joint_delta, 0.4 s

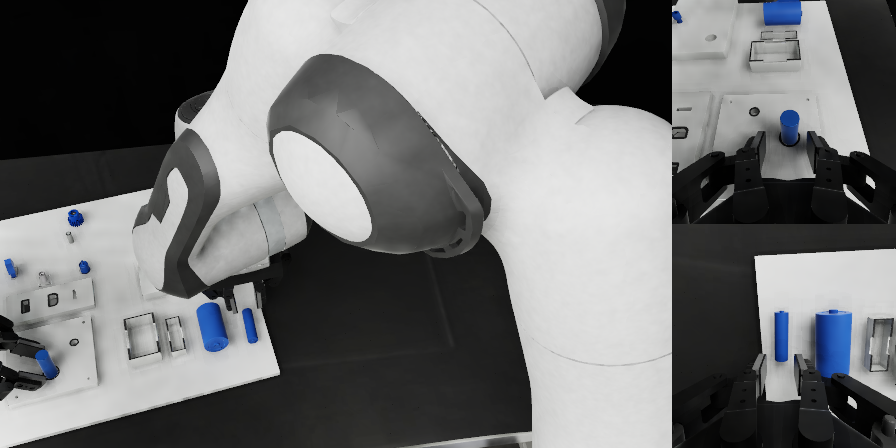R joints 60 19 -23 -137 15 154 153, 413 28 47, 1 -1 -100, -11 99 -2, 26. L joints 14 15 14 -149 -60 125 118, 354 303 38, 10 -69 -72, -99 -13 -2, 38. Camera -200 -7 858, 66 -9 -74, -14 -99 0

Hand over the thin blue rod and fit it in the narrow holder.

R482525520507538517470500 L508439529492569458443501
